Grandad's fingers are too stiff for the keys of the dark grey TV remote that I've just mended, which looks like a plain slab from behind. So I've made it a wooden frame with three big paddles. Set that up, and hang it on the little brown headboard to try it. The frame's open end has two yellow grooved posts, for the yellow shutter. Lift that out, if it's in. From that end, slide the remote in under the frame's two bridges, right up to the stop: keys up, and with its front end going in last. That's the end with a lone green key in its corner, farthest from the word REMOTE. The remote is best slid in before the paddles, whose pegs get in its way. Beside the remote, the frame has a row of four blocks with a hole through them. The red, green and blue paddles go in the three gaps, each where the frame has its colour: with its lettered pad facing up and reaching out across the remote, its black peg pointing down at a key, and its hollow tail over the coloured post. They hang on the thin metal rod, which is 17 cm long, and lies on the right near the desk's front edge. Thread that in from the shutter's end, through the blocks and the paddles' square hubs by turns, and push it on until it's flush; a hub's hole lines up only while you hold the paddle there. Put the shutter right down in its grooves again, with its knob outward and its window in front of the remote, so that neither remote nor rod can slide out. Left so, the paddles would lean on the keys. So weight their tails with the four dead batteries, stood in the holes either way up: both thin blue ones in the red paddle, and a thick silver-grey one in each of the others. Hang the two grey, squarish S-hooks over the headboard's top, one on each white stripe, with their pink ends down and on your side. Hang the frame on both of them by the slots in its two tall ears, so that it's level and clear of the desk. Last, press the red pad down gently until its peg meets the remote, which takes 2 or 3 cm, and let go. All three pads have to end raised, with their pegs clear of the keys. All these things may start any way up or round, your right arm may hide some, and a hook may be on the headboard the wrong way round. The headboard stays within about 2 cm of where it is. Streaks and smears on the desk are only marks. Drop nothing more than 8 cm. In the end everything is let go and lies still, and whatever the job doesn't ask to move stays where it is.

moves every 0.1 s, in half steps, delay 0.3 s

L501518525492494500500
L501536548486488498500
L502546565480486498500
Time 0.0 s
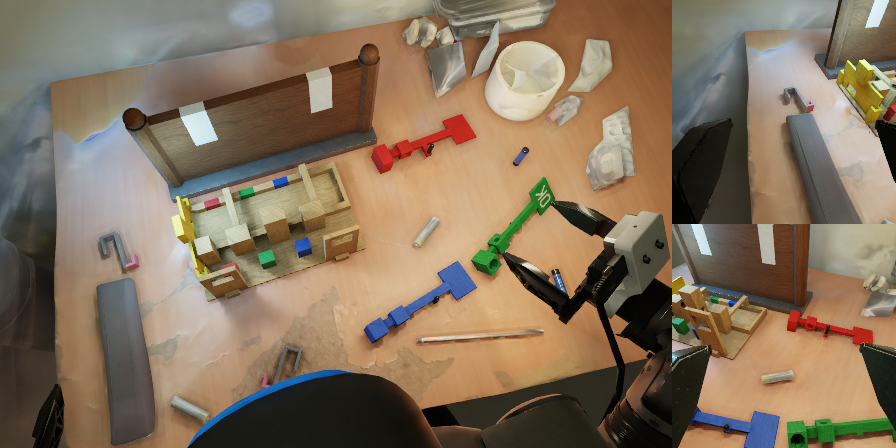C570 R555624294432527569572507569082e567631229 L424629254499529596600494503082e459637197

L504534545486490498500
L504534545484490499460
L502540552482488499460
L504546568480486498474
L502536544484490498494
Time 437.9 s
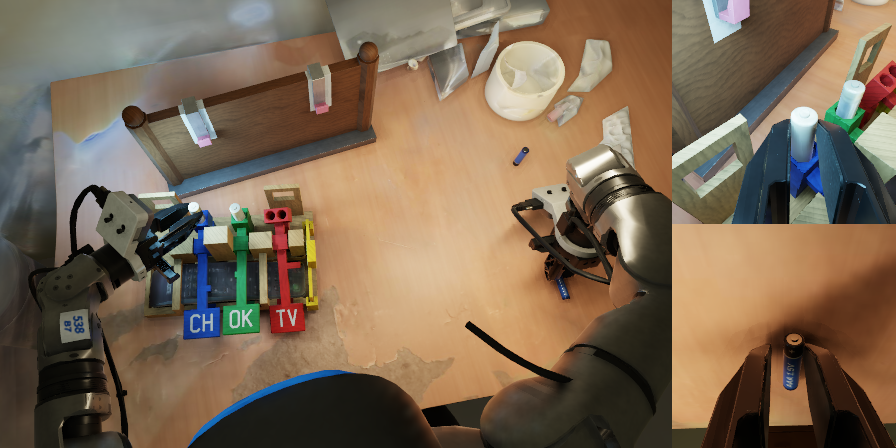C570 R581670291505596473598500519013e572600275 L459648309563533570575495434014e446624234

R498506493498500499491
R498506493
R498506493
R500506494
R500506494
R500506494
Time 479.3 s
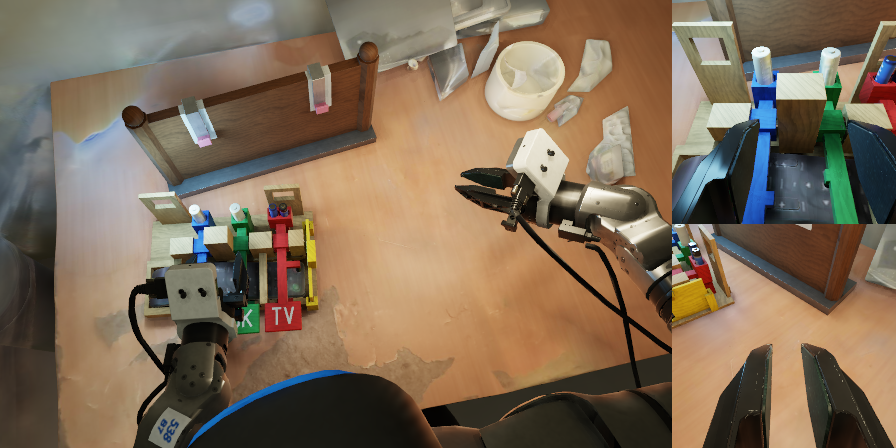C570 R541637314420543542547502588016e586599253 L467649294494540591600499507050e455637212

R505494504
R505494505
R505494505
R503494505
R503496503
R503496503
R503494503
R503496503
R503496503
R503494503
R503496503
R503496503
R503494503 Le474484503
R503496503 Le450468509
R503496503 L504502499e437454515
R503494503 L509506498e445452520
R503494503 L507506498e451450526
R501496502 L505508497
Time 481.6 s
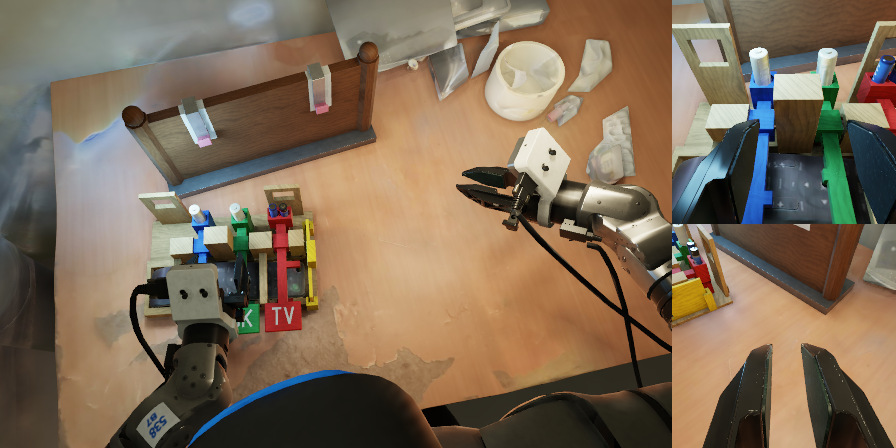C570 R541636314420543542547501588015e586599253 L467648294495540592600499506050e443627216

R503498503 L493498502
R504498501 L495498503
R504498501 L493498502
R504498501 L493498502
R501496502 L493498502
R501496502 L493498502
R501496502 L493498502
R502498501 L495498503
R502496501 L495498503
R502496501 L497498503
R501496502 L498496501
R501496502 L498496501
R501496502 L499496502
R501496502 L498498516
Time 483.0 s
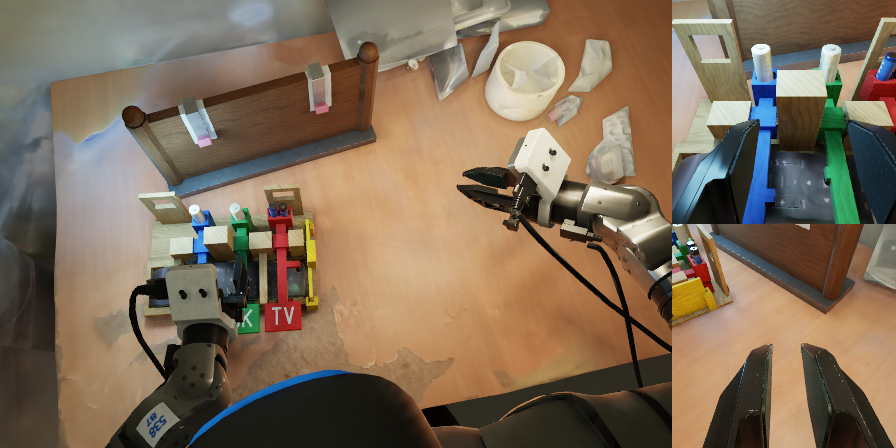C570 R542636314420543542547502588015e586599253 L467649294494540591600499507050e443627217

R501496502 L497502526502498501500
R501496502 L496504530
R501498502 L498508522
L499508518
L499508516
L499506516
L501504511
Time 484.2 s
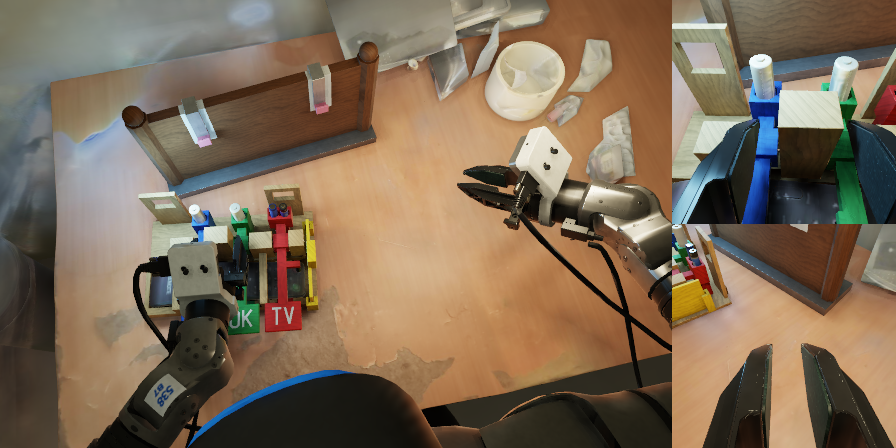C570 R542636314420543543548502588015e586598253 L466651301493541591600499508050e445628221

L503494503504500501460
L503494503504500501460
L503494503504502501465
L501496502504500501471
L501496502502500501471
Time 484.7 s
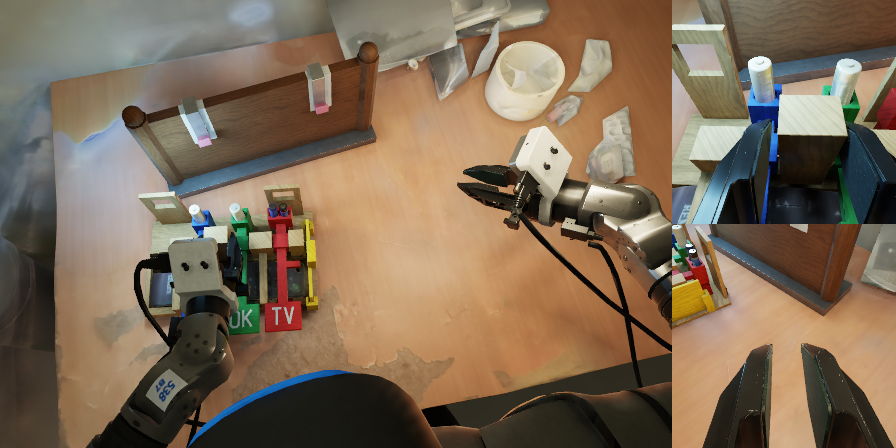C570 R542636314420543543548501588015e586598253 L466652302493541591600499508030e445629222

L499496504501500502471
L501496502
L501496502
L501496502
L501496504
L501496502
L501496502
L501496502
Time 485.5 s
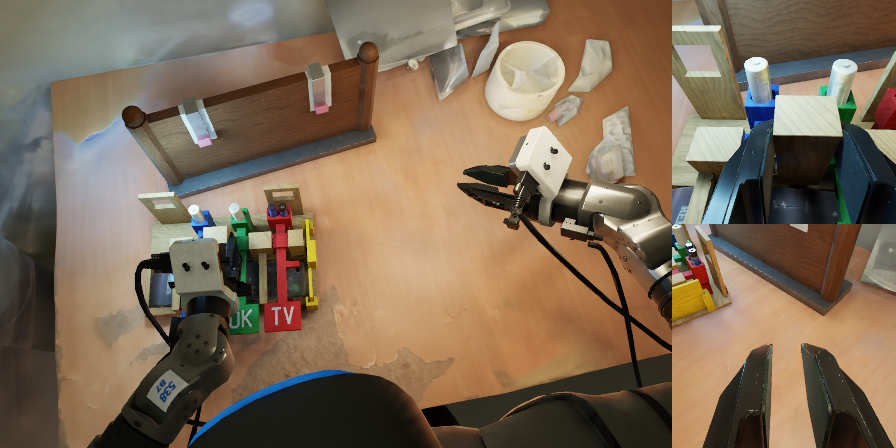C570 R542636314420543543548502588015e586599253 L466652302493540591600499508030e445629222

L501496502
L501496502
L501496502
L501496502
L499496502
L499496502
L501482504504500501490
L498468506
L506450510506498500490
L510436515507494496490
L527428529510488494490
L542434535510484494490
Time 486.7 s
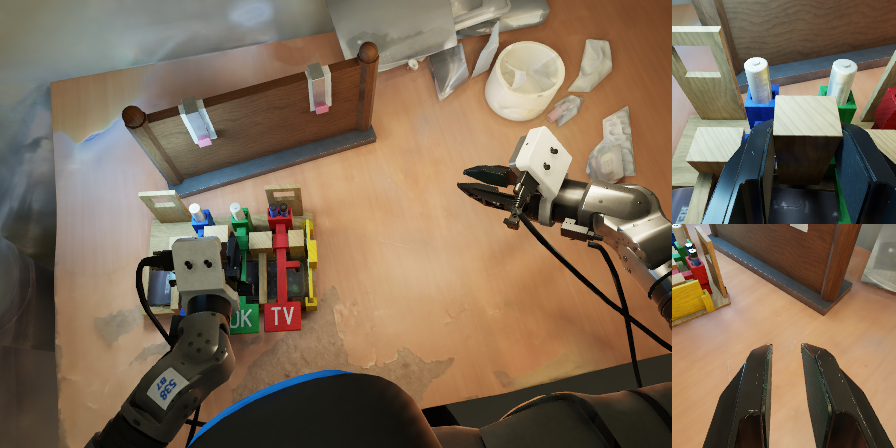C570 R542636314420543543548502588015e586599253 L466650302492542590600502507030e446628225

L556454539507476496490
L554472536504472499490
L533488524502478501490
L520488524505482504490
L517484528505484504490
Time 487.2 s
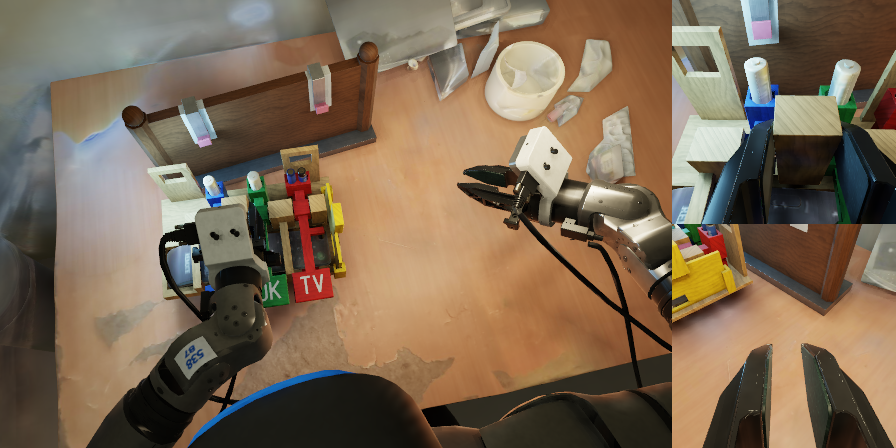C570 R542636314420543543548502588015e586599253 L477640309482539590598499520030e453629235

L529480531508488500490
L521482523506492500490
L509486521506492500490
L506484523506496500490
L510482524507498498490
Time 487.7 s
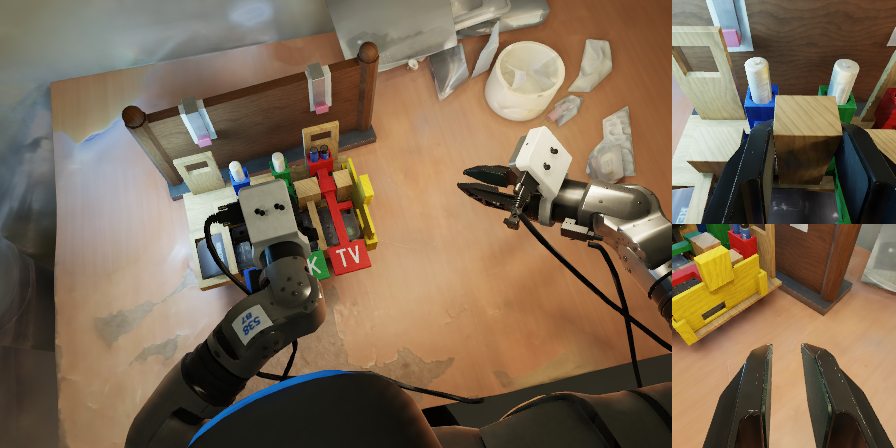C570 R542636314420543543548502588015e586599253 L482640313473539588596501529030e463630243

L509482521507500498490
L510482522507500498490e518498509
L510480522507500498490e520498510
L509480521507500498490
L502484513506500500490
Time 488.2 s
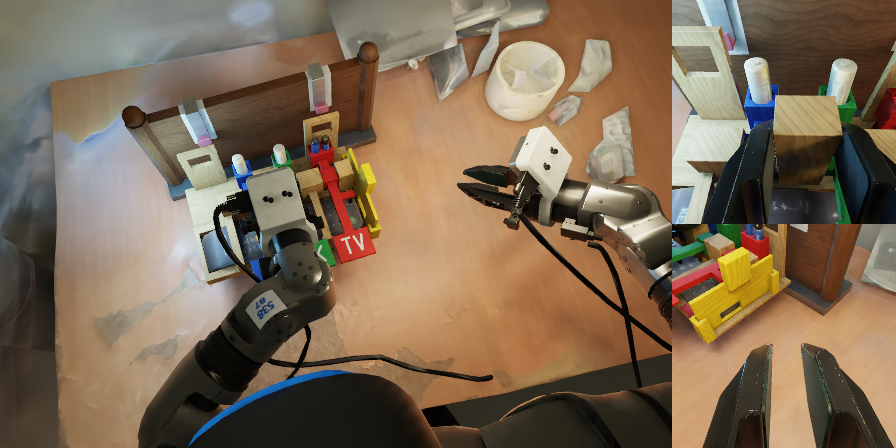C570 R542636314420543543548502588015e586599253 L483640316470539587595502532030e466629245

L501480511508500500490
L506478508509500498490
L506478508507500498490
L506478508507500498490
L509478507507502498490
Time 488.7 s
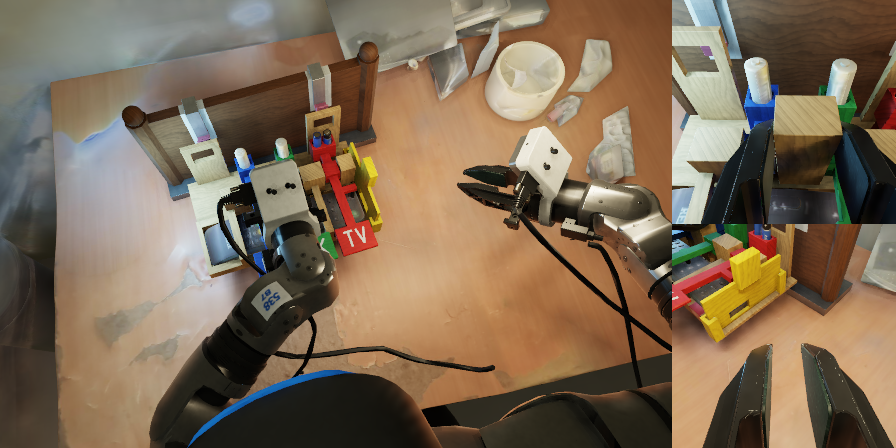C570 R542636314420543543548502588015e586599253 L483641318470539587595503532030e468629246

L509480507507502498490
L509480507507502498490
L509480507507502496490
L507480506507502496490
L507480506507502498490
L507480506507500498490
L507480506507500498490
L507482504507502496490
L509482505507502496490
L509484505505502495490
L507486504505502495490
L509488505505502495490
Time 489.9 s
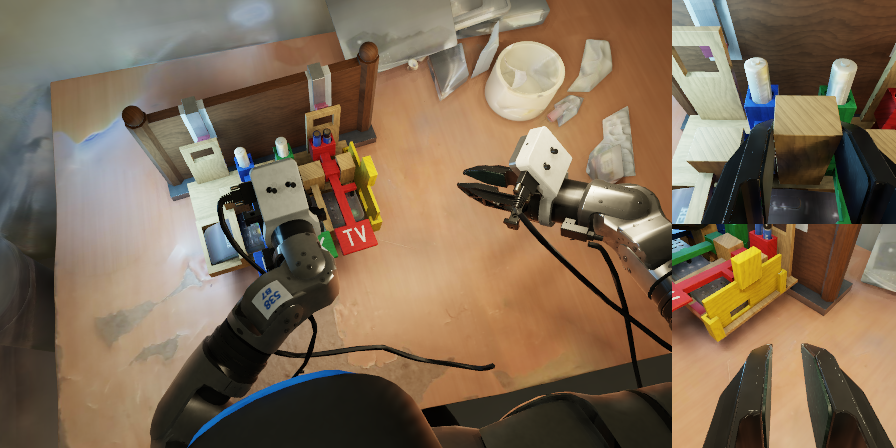C570 R542636314420543543548502588015e586599253 L483641318469539587595503532030e468629246

L510488503504502495490
L508488502
L508490502
L510490503
L510490503504502495490
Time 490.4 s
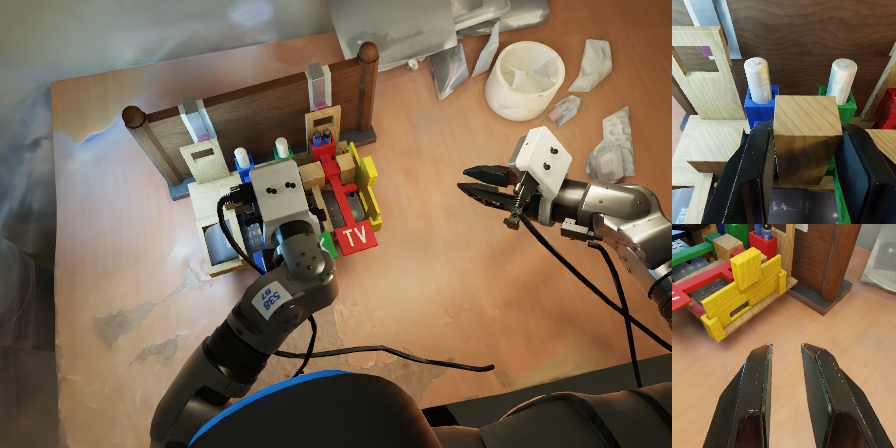C570 R542636314420543543548502588015e586599253 L483641318470539587595503532030e468629246

L508490502
L510490503502502494490
L510488503
L507488504
L509486505505502495490
L509484505505502495490
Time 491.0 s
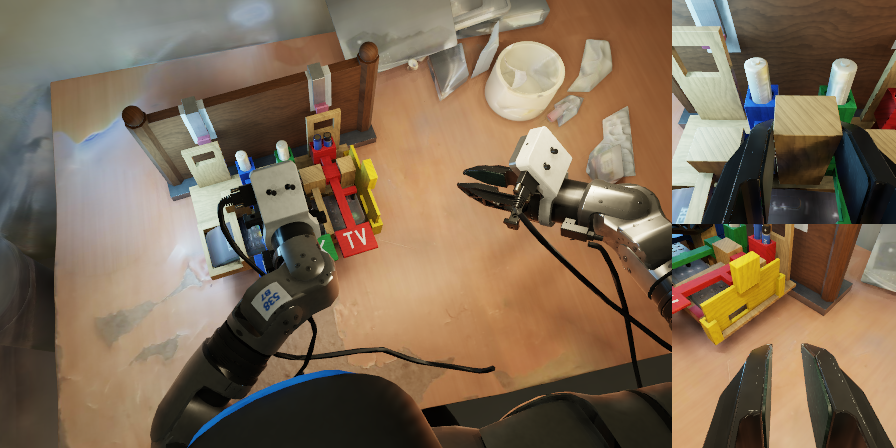C570 R542636314420543543548502588015e586599253 L483642318470541586595502532030e468629246

L507484504505502497490
L509484505505502497490
L509484505505502495490
L509484505505502495490
L509484505505502495490
L507484504505502495490
L507484504505502495490
L509484505505502495490
L509484505505500495490
L509484505505500495490
L509482507505502495490
L509482507507502496490
L510482507507502496490
L509480507507500496490
L509480507507500496490
